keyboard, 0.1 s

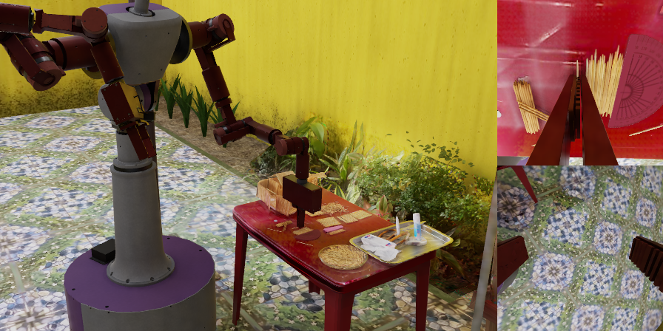R -234 404 1195, 39 88 -27, 0 -29 -96, 92. L 184 862 1760, 0 100 1, 56 0 -83, 0. Base. Camera 881, 0 34 94, 100 0 0

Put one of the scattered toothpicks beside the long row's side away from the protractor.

-
